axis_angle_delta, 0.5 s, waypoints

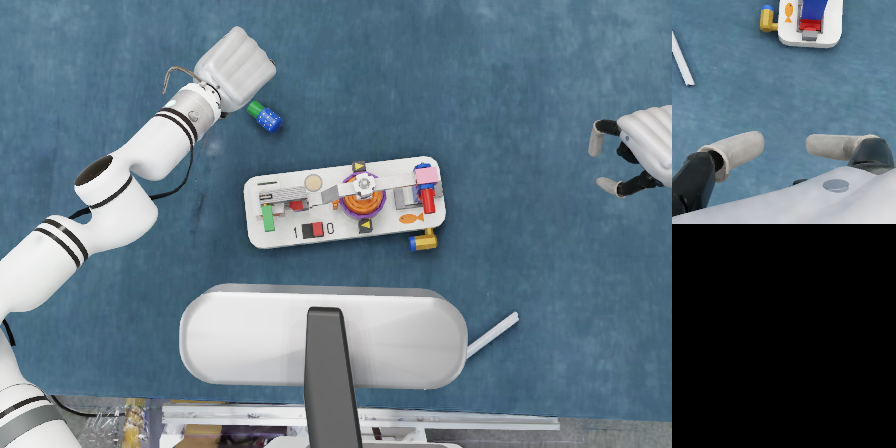R 419 -303 218, -11 49 -86, 98 20 -1, 29, tips -2 93 126, -16 119 151, -14 79 81, -30 80 71, -46 83 61. L 539 182 153, 0 1 -100, 78 -63 -1, 41, tips 1 87 129, 20 124 149, 18 80 82, 34 81 71, 54 79 71. Camera 199 41 1120, 15 0 -99, 1 -100 0

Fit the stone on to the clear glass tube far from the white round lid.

right position: 0.0 0.0 0.0; rotation: -0.57 -0.06 0.82 0.1; gripper: 3.4; thumb: 0.0 0.0 0.0; little: 0.0 0.0 0.0
left position: 0.0 -0.1 -8.7; rotation: -0.81 -0.56 -0.17 0.6; gripper: 4.8
